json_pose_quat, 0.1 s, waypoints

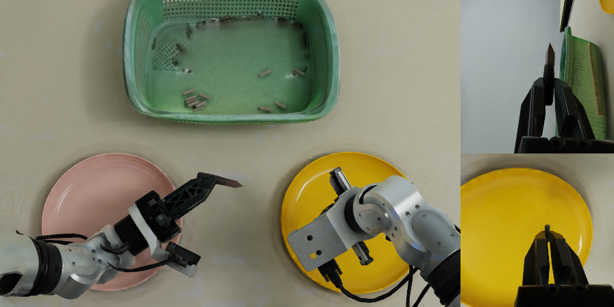R 271 -126 64, 8 30 -95, 75 61 26, 4. L 293 33 106, 65 -76 9, 11 -3 -99, 11. Camera 81 -18 927, 30 3 -95, 11 -99 0
{"right": {"position": [0.271, -0.126, 0.064], "rotation": [0.025, -0.413, -0.897, -0.155], "gripper": 0.004}, "left": {"position": [0.293, 0.033, 0.106], "rotation": [0.277, -0.213, 0.640, -0.684], "gripper": 0.011}}

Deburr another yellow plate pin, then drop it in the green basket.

{"right": {"position": [0.290, -0.050, 0.108], "rotation": [-0.051, -0.635, -0.690, -0.344], "gripper": 0.000}, "left": {"position": [0.293, 0.033, 0.107], "rotation": [0.278, -0.212, 0.641, -0.683], "gripper": 0.000}}
